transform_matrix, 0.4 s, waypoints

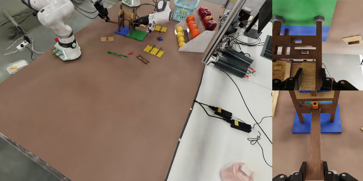R -5 -21 71, 55 8 -83, 13 -99 -1, 32. L 277 -23 132, -90 -10 -42, 11 -99 0, 37. Camera 861 -1141 862, -23 53 -82, 88 47 6
right matrix: 0.827 0.131 0.547 -0.005 0.101 -0.991 0.084 -0.021 0.553 -0.014 -0.833 0.071; gripper: 0.032
left matrix: 0.420 0.108 -0.901 0.277 0.045 -0.994 -0.098 -0.023 -0.906 0.001 -0.422 0.132; gripper: 0.037

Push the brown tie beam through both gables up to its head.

right matrix: 0.834 0.113 0.540 0.019 0.088 -0.993 0.073 -0.015 0.545 -0.013 -0.838 0.073; gripper: 0.020
left matrix: 0.415 0.108 -0.903 0.275 0.048 -0.994 -0.097 -0.024 -0.908 -0.003 -0.418 0.131; gripper: 0.025
